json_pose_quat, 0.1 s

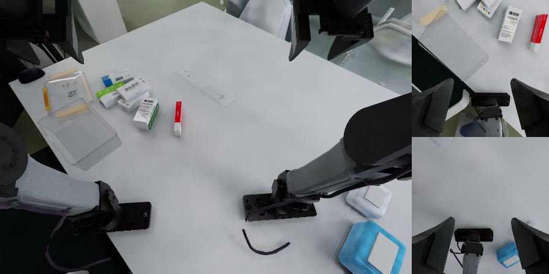R 271 -273 319, 46 -1 -89, -2 -100 0, 87. L 275 279 318, 47 0 -88, 0 -100 0, 87. Camera -83 -2 552, 52 -6 -85, -7 -100 3
{"right": {"position": [0.271, -0.273, 0.319], "rotation": [0.003, 0.972, -0.007, 0.235], "gripper": 0.087}, "left": {"position": [0.275, 0.279, 0.318], "rotation": [0.001, -0.970, -0.001, -0.245], "gripper": 0.087}}

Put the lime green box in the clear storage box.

{"left": {"position": [0.284, 0.283, 0.309], "rotation": [-0.003, -0.970, 0.019, -0.243]}}
